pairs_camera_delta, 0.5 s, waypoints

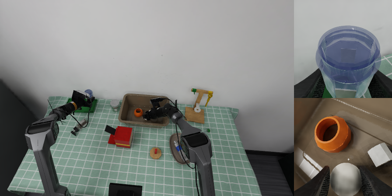R 4 112 997, -52 23 82, 82 -15 55, 38. L -377 -5 1035, 40 -37 84, 90 35 -28, 49. Camera 872, 1 -65 -76

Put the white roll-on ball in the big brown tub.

R: grip=-2 | L: position x=-16 y=+31 z=+46 rotation rx=-1.5 ry=-2.2 rz=-1.5 grip=-42
